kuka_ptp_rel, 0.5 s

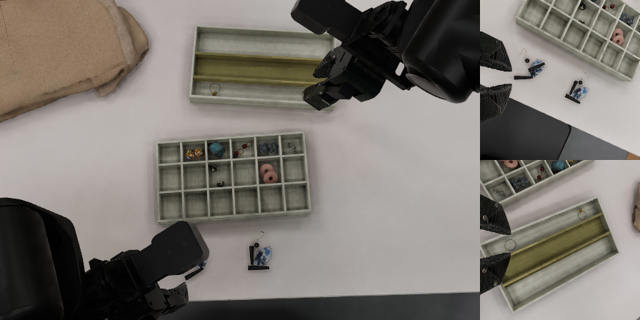R joints -67 -33 93 -76 -54 42 16, 505 -124 72, 19 32 -93, 87 -50 0, 25. L joints -33 52 -78 -124 56 59 19, 230 90 48, 15 -31 -94, -89 -45 1, 18. Camera 157 3 943, 26 -1 -97, -4 -100 0

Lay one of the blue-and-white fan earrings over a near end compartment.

R: PTP_REL {A1 3.77, A2 -7.71, A3 -4.24, A4 -12.43, A5 -8.92, A6 4.88, A7 -13.66}
R: GRIP(26.5)
L: PTP_REL {A1 0.14, A2 -5.55, A3 -1.90, A4 7.58, A5 -3.62, A6 -2.22, A7 -1.90}
L: GRIP(17.4)
